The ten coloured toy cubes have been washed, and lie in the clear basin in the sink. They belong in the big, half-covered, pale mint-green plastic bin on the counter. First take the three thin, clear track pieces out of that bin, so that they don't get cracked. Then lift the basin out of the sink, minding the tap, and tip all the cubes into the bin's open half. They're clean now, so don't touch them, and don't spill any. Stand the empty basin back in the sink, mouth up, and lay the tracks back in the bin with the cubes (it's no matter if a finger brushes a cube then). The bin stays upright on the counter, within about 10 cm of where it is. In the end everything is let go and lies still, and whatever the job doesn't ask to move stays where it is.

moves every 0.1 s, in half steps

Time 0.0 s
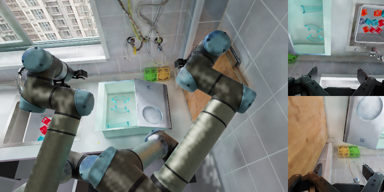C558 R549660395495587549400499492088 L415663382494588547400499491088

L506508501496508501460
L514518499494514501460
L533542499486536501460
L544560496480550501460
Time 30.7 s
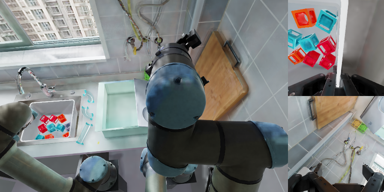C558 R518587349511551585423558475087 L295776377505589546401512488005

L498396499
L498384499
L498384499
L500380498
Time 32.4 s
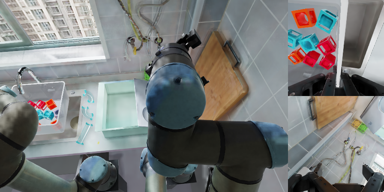C558 R518587349511551585423558475087 L301722376506589546402512488005

L554496496500500502496
L577492495501500504496
L609490493499500506496
L623486492499500506496
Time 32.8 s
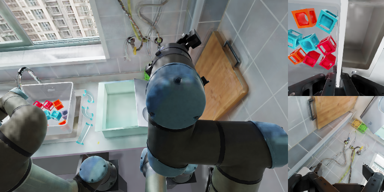C558 R518587349511551585423558475087 L316720375503589546401510488005

L625486492
L611486493501500506496
L588462500499500515496
L576440507498500525496
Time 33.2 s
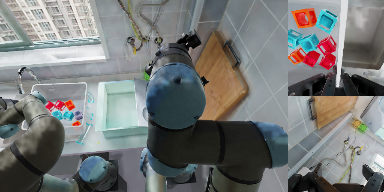C558 R518587349511551585423558475087 L336716374498589545401504488005

L562402519496500538496
L561388523498500544496
L564374526497502548496
L569380525496502546496
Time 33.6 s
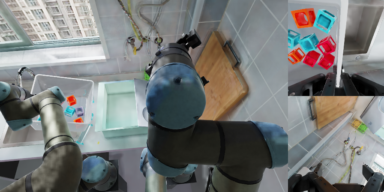C558 R518587349511551585423558475087 L348695378474586544404476489005

L580384525497500548496
L585388523497500548496
L595396519497500548496
L599400518496500546496
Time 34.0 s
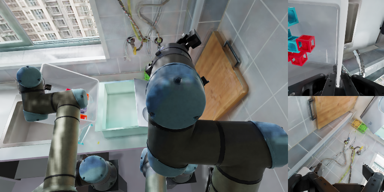C558 R518587349511551585423558475087 L364676381449576541415448490005

L606406517498500546496
L610414516497500548496
L608428514497500548496
L606436513499500548496
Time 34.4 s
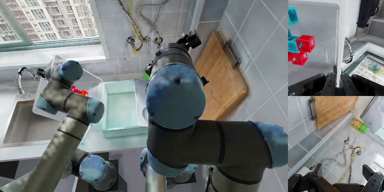C558 R518587349511551585423558475087 L383662384429558539434425492005

L601452510498500546496
L599458510498502546496
L597472512496502546496
L597476512498502544496
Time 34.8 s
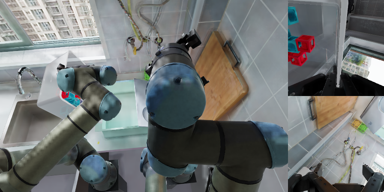C558 R518587349511551585423558475087 L401655385415536539458409494005

L597486512497500542496
L595490511498500537496
L588494508497500533496
L582494508499500531496
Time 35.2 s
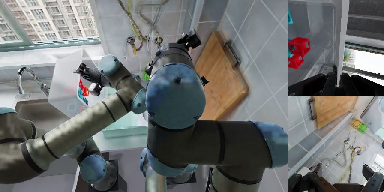C558 R518587349511551585423558475087 L418653386409516538480402495005

L571494506498500527496
L565496508498500525496
L557498507497500521496
L555500506497500521496
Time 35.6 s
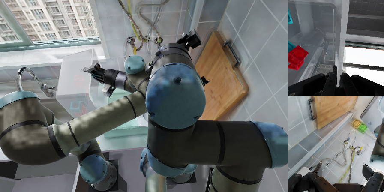C558 R518587349511551585423558475087 L429653387408503538495400496005

L550500505498500519496
L548500503498500517496
L546500506498500517496
L546502506498500517496
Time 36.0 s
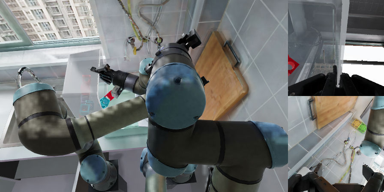C558 R518587349511551585423558475087 L438653388408493538506400497005

L550504505498500519496
L550506505498500519496
L552506504499500521496
L553508506499500521496
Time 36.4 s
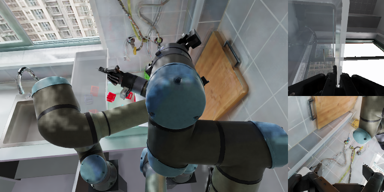C558 R518587349511551585423558475087 L447654389409483538518402497005

L557510505497500521496
L557512505497500521496
L548510503498500517496
L538508504499500515496
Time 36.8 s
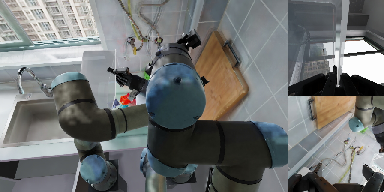C558 R518587349511551585423558475087 L456656390412473538529404498005

L519504504498500509496
L509502502
hold
hold
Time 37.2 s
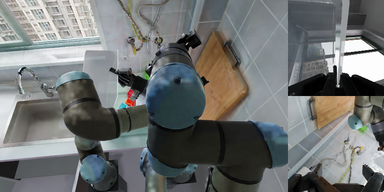C558 R518587349511551585423558475087 L457656390412471538531405499005

hold
hold
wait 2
L492498500501500496496
L484494500500500492496
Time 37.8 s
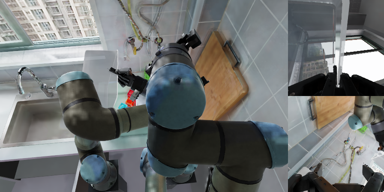C558 R518587349511551585423558475087 L457656390412472539530405499005

L454484496502500481496
L431474495502500475496
L395470491504500462496
L379470491504500456496
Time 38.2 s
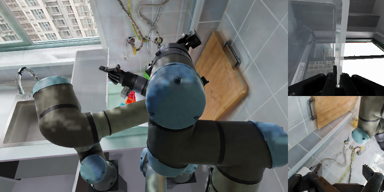C558 R518587349511551585423558475087 L443651389409487539513401498005

L360478487505500450496
L358484488504500448496
L354498489504500446496
L356504488504500446496
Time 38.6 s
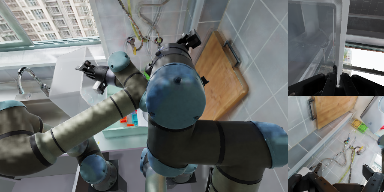C558 R518587349511551585423558475087 L417649387409517539480402495005

L362518489504500448496
L370522489504500448496
L383534492505500450496
L425522495505500466496
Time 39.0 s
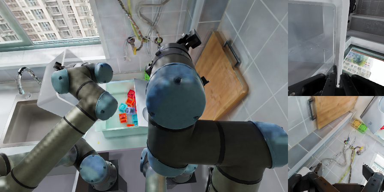C558 R518587349511551585423558475087 L395654385419544539450414493005

L431526493503498469496
L456514498503500479496
L426534492503500469496
L454524498503500479496
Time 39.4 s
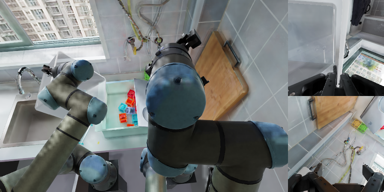C558 R518587349511551585423558475087 L385659384428556540436424492005

L422542491503498467496
L412556492505500460496
L380582487505500452496
L388594485505500452496
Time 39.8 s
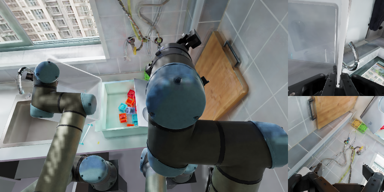C558 R518587349511551585423558475087 L368671382445572541418443490005

L394598483504498454496
L403608479505500452496
L407612478506500454496
L417618476505500452496
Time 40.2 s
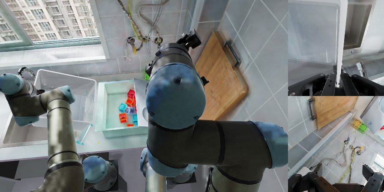C558 R518587349511551585423558475087 L351691378469585543405471489005

L424620474505498452496
L433618476505498452496
L435616478506498454496
L431588487505500466496
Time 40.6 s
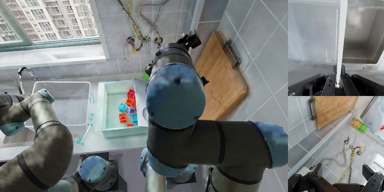C558 R518587349511551585423558475087 L339713374495589545401501488005

L427562494503500477496
L406530503502500489496
L389518507501498494496
L369508512501498496496
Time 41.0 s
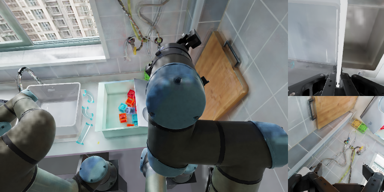C558 R518587349511551585423558475087 L321720374502589545401509488005

L365510513
L369522512501500496496
L379536509
L411566506501500498496
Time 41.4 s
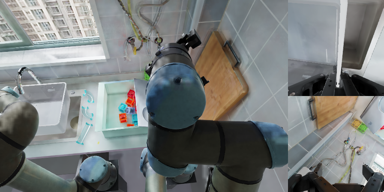C558 R518587349511551585423558475087 L299726376505589546401511488005

L435586505
L470600503
L484600502
L498596500
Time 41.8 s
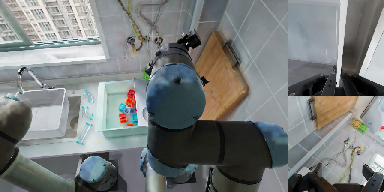C558 R518587349511551585423558475087 L293743377505589546401512488005

L498592500
L498582500
L498580500
L498560500
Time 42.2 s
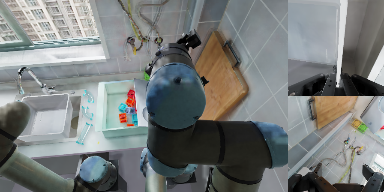C558 R518587349511551585423558475087 L293758377505589546401512488005

L498544500
L498518500
L500508500
hold
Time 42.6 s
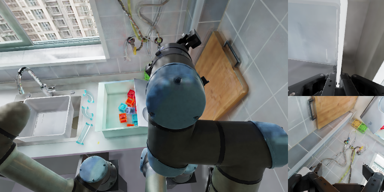C558 R518587349511551585423558475087 L293763377505589546401512488005

hold
L496498501
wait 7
L500512500
L500526500
L502552500
L502568500
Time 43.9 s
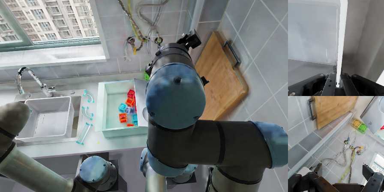C558 R518587349511551585423558475087 L293768377505589546401511488005

L502574500
L502568500
L502552500
L504540499
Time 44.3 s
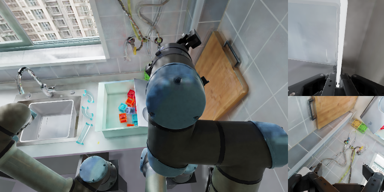C558 R518587349511551585423558475087 L293779377505589546401511488005

L502528500
L502526500
L502516500
L500506500
